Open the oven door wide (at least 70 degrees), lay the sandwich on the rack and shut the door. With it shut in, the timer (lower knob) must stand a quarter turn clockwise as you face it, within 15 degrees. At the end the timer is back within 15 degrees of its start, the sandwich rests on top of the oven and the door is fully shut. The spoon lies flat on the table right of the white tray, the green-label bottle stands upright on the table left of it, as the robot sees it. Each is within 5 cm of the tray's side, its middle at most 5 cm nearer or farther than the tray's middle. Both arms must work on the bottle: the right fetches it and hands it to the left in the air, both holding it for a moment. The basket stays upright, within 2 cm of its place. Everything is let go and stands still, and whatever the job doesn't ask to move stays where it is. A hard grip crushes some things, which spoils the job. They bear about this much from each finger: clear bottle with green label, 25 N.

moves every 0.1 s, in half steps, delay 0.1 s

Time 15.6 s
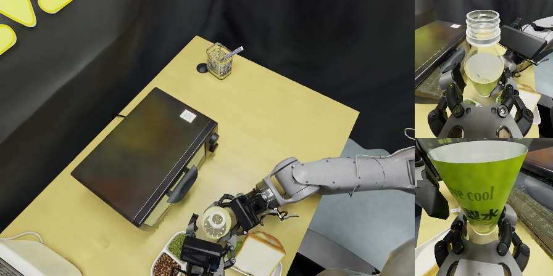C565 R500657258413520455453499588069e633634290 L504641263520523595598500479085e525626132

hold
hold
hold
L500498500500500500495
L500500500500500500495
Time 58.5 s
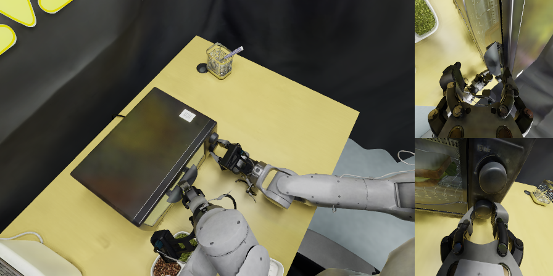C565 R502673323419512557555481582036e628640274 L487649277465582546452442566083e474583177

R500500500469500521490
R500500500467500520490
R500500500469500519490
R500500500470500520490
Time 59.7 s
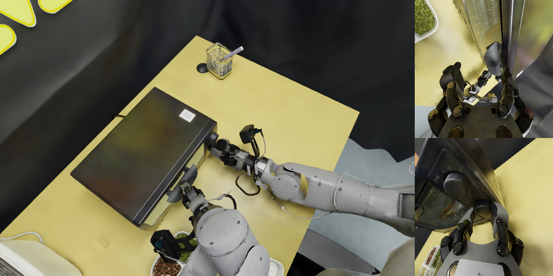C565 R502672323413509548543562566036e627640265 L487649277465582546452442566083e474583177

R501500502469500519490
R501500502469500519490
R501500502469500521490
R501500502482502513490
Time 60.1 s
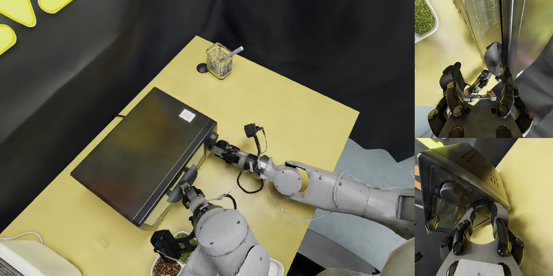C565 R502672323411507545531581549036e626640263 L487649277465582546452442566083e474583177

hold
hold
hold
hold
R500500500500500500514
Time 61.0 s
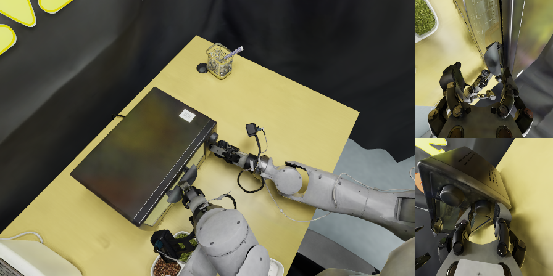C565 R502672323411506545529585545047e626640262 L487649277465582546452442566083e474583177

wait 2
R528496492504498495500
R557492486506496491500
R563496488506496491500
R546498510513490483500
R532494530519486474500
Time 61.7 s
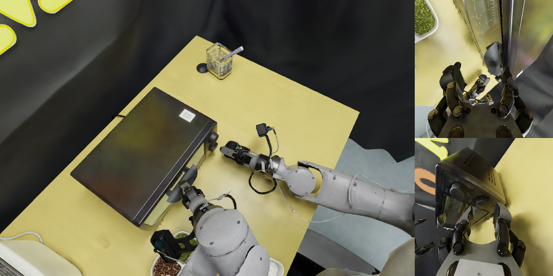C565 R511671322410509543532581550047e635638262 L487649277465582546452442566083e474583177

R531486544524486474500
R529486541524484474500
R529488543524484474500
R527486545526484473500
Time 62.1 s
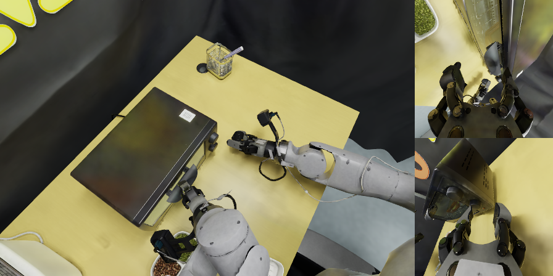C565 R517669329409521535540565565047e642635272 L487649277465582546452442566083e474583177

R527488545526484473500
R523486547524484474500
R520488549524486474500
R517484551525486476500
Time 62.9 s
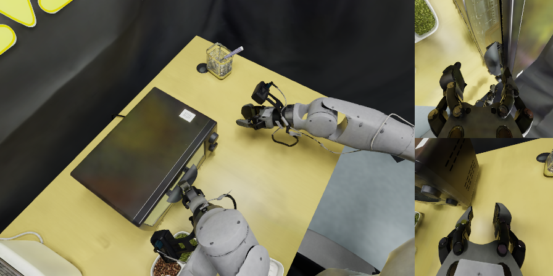C565 R525665348415546526539522589047e648625296 L487649277465582546452442566083e474583177

R504486561524486474500
R503486559524484474500
R502486557524484474500
R502486562526486473500
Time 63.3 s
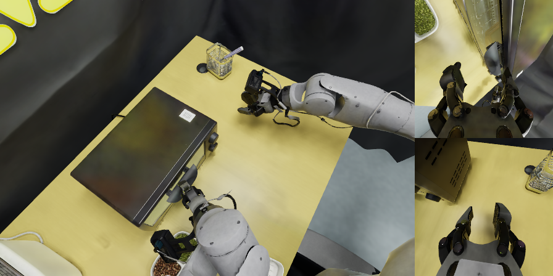C565 R526663360422557525531500595047e645618308 L487649277465582546452442566083e474583177

R501486560524484474500
R502484562524484474500
R502484564524486474500
R501484563524486474500
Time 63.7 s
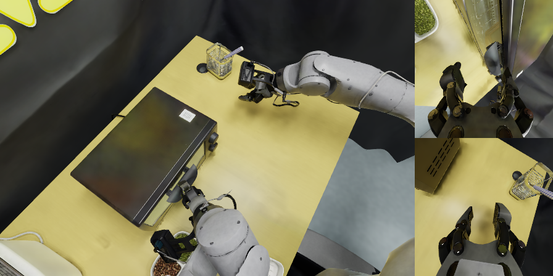C565 R527662371431567528517478596047e639613317 L487649277465582546452442566083e474583177

R501484563524486474500
R501484560524486474500
R501484560522486475500
R500484561522486475500
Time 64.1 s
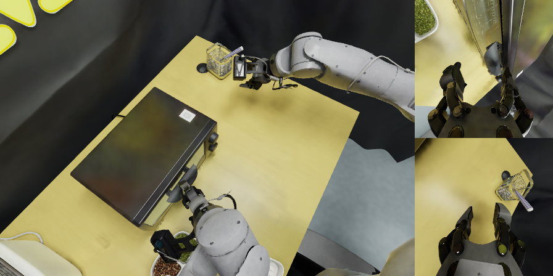C565 R527659384442575533500460592047e632609323 L487649277465582546452442566083e474583177

R501484563522486475500
R497484558522486475500
R500486558522486475500
R499486557522486475500
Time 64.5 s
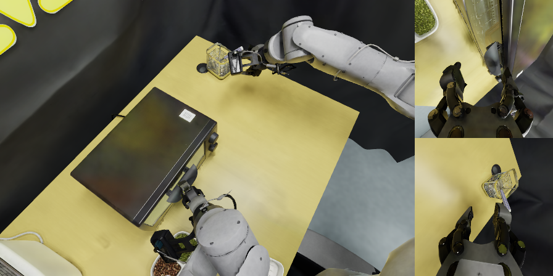C565 R529657396454579540481447582047e624606328 L487649277465582546452442566083e474583177

R496490533512492486500
R495492526510492489500
R499494533514490485500
R500494535513492483500
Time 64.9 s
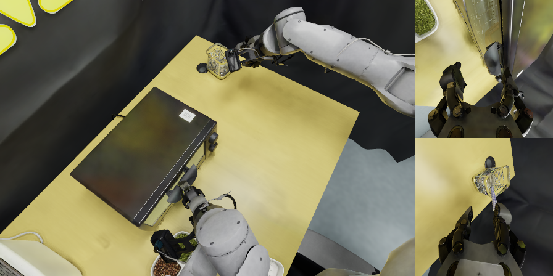C565 R529655405460579546468441574047e618604330 L487649277465582546452442566083e474583177

R497496518506496491500
R497496514506496494500e493480511
R500498516506494491500e493476511
R505496520508496490500
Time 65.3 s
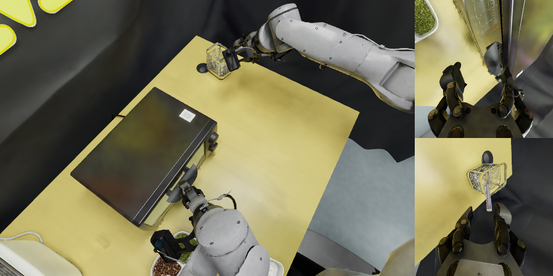C565 R528654409464579549460439569047e614602331 L487649277465582546452442566083e474583177

R504496519506498491500
R501498513505496492500
R498498513506496494500
R501500513506496494500e494482509
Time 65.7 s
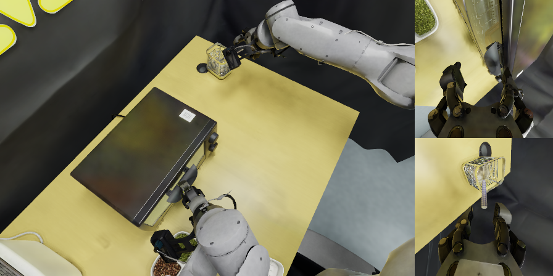C565 R529653413467579553455438565047e613599332 L487649277465582546452442566083e474583177

R500502507502496496500e496480509
R504498507
R502498503
hold
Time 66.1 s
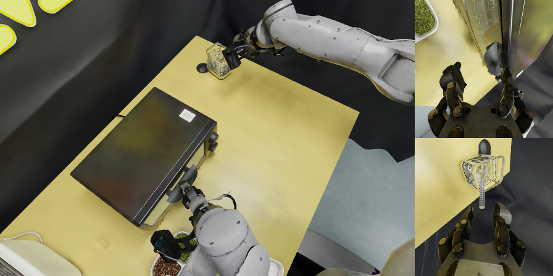C565 R529653414468578553453438563047e612597333 L487649277465582546452442566083e474583177

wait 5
R499518510499500498492
R499532517499498498492
R496536516499498498494
R497526511
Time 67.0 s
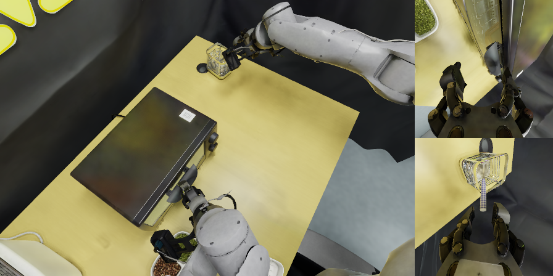C565 R529657417468579553452439563040e609597333 L487649277465582546452442566083e474583177

R494518509
R491516508
R491514505
R493512504e483490503
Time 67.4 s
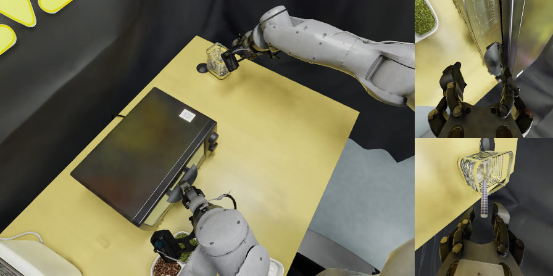C565 R528661419468579553452439563039e605598333 L487649277465582546452442566083e474583177

R492512507e483488503
R496510509
R495510508
R495506503
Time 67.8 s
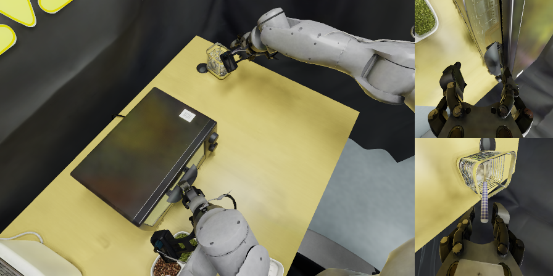C565 R528664420468579553452439563039e602596333 L487649277465582546452442566083e474583177

R496502500
hold
hold
hold
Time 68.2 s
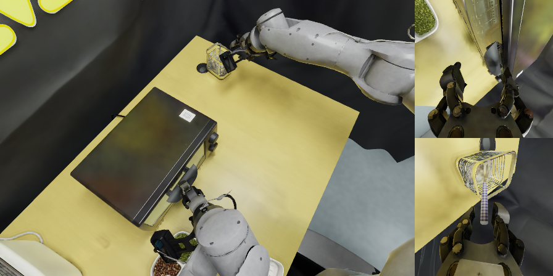C565 R527664421469579553452439563039e601596333 L487649277465582546452442566083e474583177

hold
R499500498500498500461
R499500498500498500461
R500500500500500500476
R502500499499500498485
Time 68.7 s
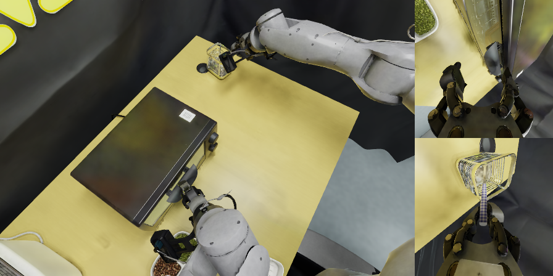C565 R527664421468579552451439562015e601596333 L487649277465582546452442566083e474583177

R502500499499500498486
R500500500500500500486
R514482496
R528464492
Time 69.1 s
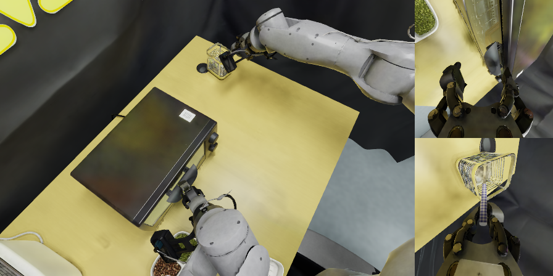C565 R527664420468579552451439563015e602596333 L487649277465582546452442566083e474583177

R533442496
R531432497
R521418499
R516410500
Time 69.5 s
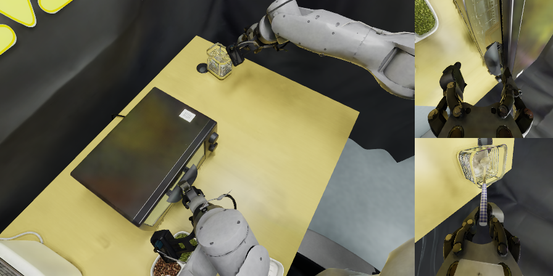C565 R533653419469580552451440563015e611593335 L487649277465582546452442566083e474583177

R511402503
R509402504
R505440504e513470506
R499476503e508480505
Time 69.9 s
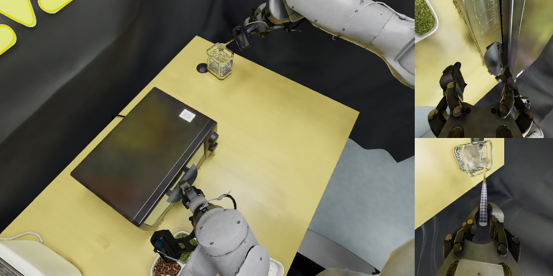C565 R535636418469580552451440563015e616588336 L487649277465582546452442566083e474583177

R503496501
hold
hold
hold
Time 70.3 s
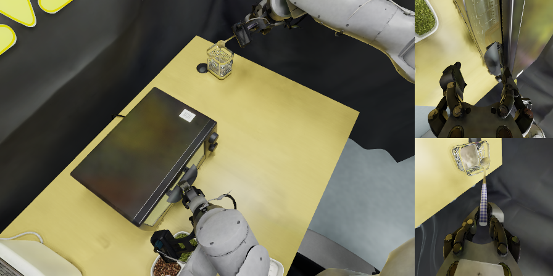C565 R535634418468579552451439563015e617586337 L487649277465582546452442566083e474583177

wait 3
R503504470494504501490
R506508440488510503490
R506512429488510503490
R504508453494506501490
R504508453493506500490
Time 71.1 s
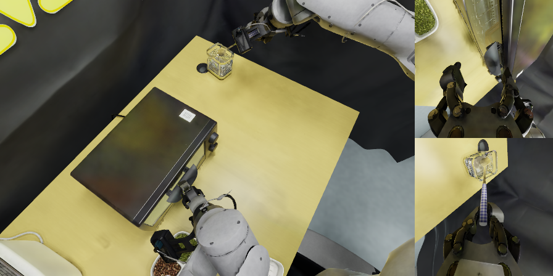C565 R536635408470582548456443570015e621586336 L487649277465582546452442566083e474583177

R506510440489510502490
R504510430488510503490e527488498
R505506455491506501490e518488499
R506504456494506501490
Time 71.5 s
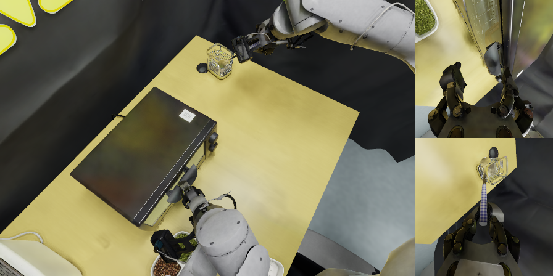C565 R537637396472586543462449577015e625586335 L487649277465582546452442566083e474583177

R506506440490510503490
R505512427488508500490
R503508454493506500490
R502508452492506502490
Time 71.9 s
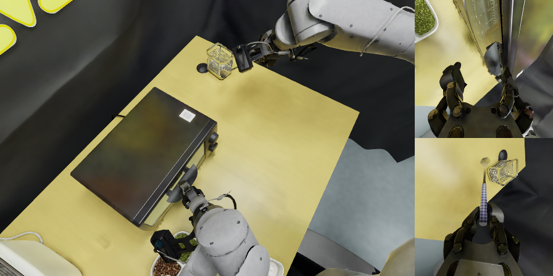C565 R537639384474588539468453583015e629585335 L487649277465582546452442566083e474583177

R505510439489510502490
R506510429488510503490
R503506454492506502490
R505506455493506500490
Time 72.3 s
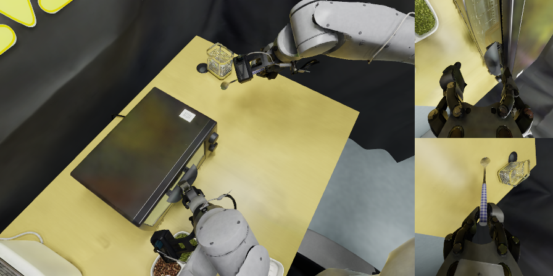C565 R538640372475590534475459588015e631584334 L487649277465582546452442566083e474583177

R505508439489510502490
R502510426488510503490
R504506453492506502490
R503506454492506502490
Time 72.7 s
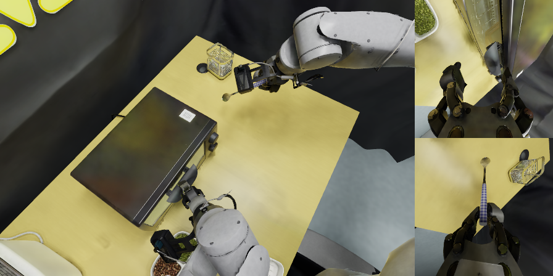C565 R539642360476592529481466592015e632584334 L487649277465582546452442566083e474583177

R506508440489510502490
R505510427487508501490
R502508452492506502490
R503508454492506502490
